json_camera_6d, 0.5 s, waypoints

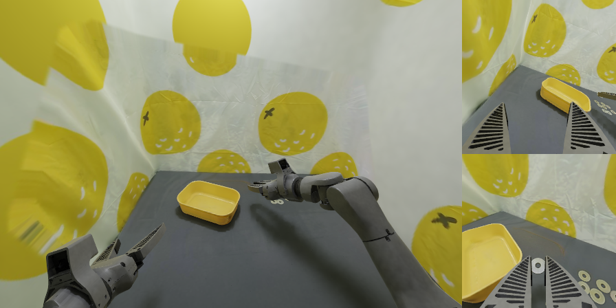R 92 130 766, -49 12 87, 83 -25 50, 25. L -239 215 491, -1 -12 99, 94 -33 -3, 119. Base. Camera 584, 0 -88 -47
{"right": {"position": [0.092, 0.130, 0.766], "rotation": [-0.276, -0.961, -0.024, 0.829, -0.251, 0.500], "gripper": 0.025}, "left": {"position": [-0.239, 0.215, 0.491], "rotation": [-0.333, -0.936, -0.112, 0.943, -0.332, -0.030], "gripper": 0.119}, "base": [0.000, 0.000, 0.000]}

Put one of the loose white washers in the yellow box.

{"right": {"position": [-0.051, 0.141, 0.766], "rotation": [-0.345, -0.938, -0.020, 0.764, -0.294, 0.575], "gripper": 0.019}, "left": {"position": [-0.239, 0.215, 0.491], "rotation": [-0.333, -0.936, -0.112, 0.943, -0.332, -0.030], "gripper": 0.119}, "base": [0.000, 0.000, 0.001]}
